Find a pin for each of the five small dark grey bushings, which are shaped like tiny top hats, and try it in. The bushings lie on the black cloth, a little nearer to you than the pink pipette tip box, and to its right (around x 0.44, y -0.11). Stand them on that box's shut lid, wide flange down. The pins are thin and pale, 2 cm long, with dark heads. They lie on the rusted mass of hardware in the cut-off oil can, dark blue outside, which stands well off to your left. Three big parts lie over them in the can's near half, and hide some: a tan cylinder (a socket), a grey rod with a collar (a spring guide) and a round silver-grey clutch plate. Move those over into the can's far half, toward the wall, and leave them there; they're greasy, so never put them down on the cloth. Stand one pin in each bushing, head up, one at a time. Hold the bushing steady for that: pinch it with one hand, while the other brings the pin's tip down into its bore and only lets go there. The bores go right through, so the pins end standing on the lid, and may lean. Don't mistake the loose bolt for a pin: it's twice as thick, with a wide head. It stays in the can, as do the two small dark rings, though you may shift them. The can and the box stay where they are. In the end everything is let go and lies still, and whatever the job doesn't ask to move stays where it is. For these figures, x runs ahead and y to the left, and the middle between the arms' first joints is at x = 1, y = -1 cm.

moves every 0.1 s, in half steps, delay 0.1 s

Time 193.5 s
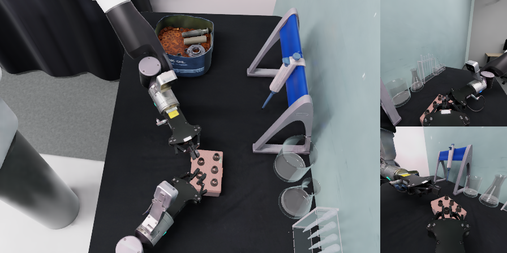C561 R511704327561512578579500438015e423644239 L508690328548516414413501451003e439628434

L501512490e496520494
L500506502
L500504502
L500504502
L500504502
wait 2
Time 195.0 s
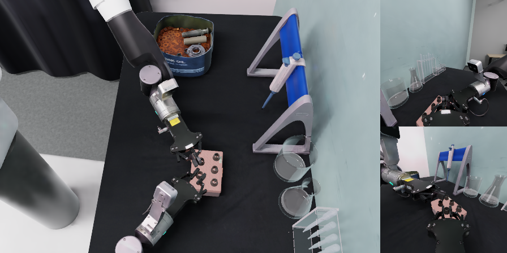C561 R511704327561511578579500438015e423645239 L509692326549515414413500450003e440632431

hold
hold
hold
L502504496
L504510494
L503508492
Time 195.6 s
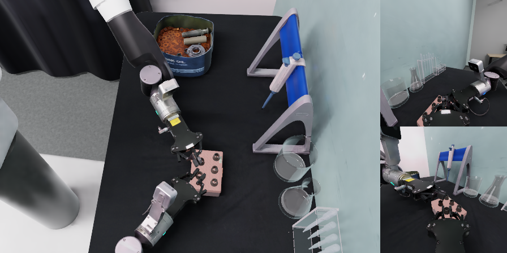C561 R511704327561511578579500438015e423645239 L509693326549516415413500450003e440632431

L503508490
L505508490
L503508490
L503508490
L505508490
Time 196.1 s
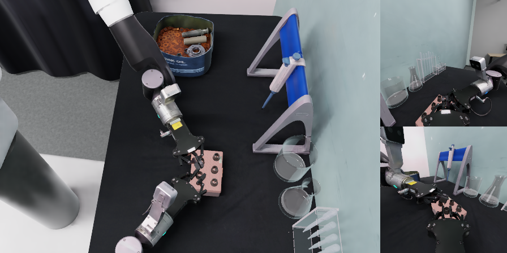C561 R511704327561511578579500438015e423645239 L510695324549516415413500450003e441634428

L503508492
L500508494
L500512494
L500510496
L498508496
